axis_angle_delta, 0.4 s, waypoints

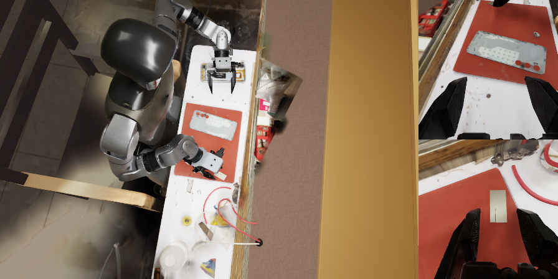R 238 -89 19, 68 -14 -72, -19 -98 0, 38. L 164 172 74, 29 -79 -53, -94 -35 1, 62. Camera 268 -267 1024, -9 26 -96, 94 33 0

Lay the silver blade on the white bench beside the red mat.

right position: 0.0 -0.1 -1.0; rotation: -0.90 -0.43 0.08 0.2; gripper: 3.7
left rotation: -0.61 -0.14 -0.78 0.1; gripper: 6.4
